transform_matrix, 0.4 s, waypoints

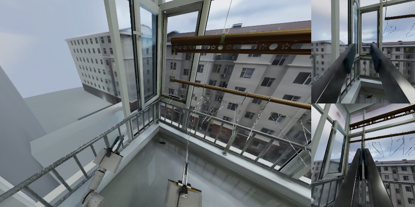R 347 -163 -55, 72 -22 66, -31 -95 2, 2. L 541 243 -75, 85 -34 40, -38 -93 0, 28. Base. Camera 49 -1 470, 88 0 -47, 0 -100 0
right matrix: -0.624 -0.308 0.719 0.347 0.217 -0.951 -0.219 -0.163 0.751 0.020 0.660 -0.055; gripper: 0.002
left matrix: -0.374 -0.376 0.848 0.541 0.154 -0.927 -0.343 0.243 0.914 0.002 0.405 -0.075; gripper: 0.028
base: 0.000 0.000 0.000

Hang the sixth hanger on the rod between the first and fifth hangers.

right matrix: -0.625 -0.331 0.707 0.452 0.231 -0.944 -0.237 -0.138 0.745 0.015 0.666 0.008; gripper: 0.000
left matrix: -0.374 -0.377 0.848 0.541 0.155 -0.926 -0.343 0.243 0.914 0.003 0.405 -0.076
base: 0.000 0.000 0.001
